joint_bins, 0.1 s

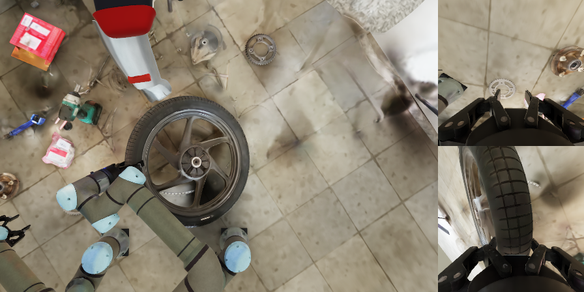R joints 138 -71 80 -94 -123 45, 415 129 276, 34 -43 -84, 0 89 -45, 83. L joints 152 -97 120 -106 -113 109, 149 651 178, 29 -28 -91, 69 72 0, 64. Camera 449 -196 1374, 3 -2 -100, 0 -100 2

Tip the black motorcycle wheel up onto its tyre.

127 126 129 127 129 127 175 128 128 128 128 128 128 186
